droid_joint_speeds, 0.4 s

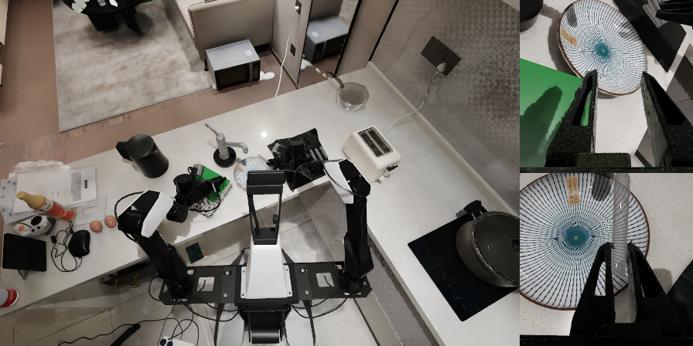R joints 29 110 -73 -17 20 -25, 442 -32 103, 41 72 -55, 85 -52 -4, 10. L joints -15 84 -20 -58 -25 -18, 348 171 143, 66 -65 -37, -40 -72 56, 30. Camera -96 26 1042, 46 -1 -89, -2 -100 0

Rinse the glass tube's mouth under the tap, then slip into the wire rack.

[0.05, 0.12, -0.13, -0.03, 0.22, -0.17, 1.00, -0.40, 0.26, -0.38, 0.09, 0.60, -0.69, 0.70]
